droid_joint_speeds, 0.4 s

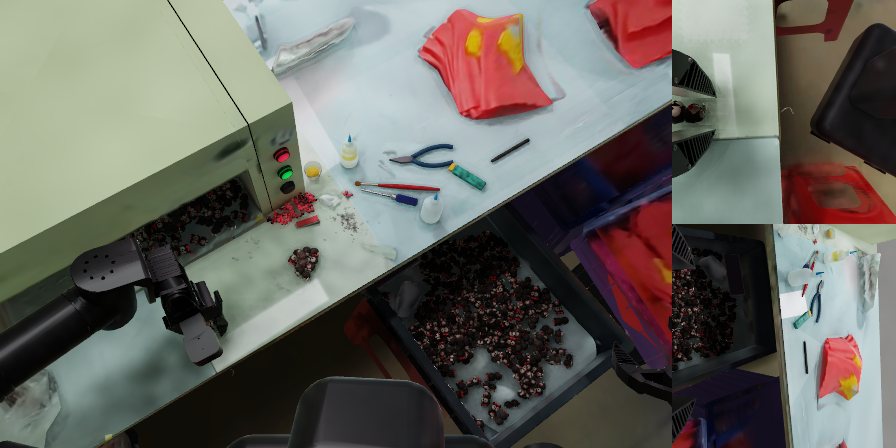R joints 36 -25 -78 -153 -27 69 71, 261 -436 201, 76 31 -58, 39 -92 2, 94. L joints -95 78 -110 -121 -7 -20 -75, 293 273 19, -15 -8 -99, -47 88 0, 27. Camera 51 16 1142, 38 2 -92, 1 -100 -2

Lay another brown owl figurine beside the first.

[0.00, 0.00, 0.00, 0.00, 0.00, 0.00, 0.00, 0.00, -0.04, 0.03, 0.03, -0.03, 0.06, -0.01, -0.07, 0.70]
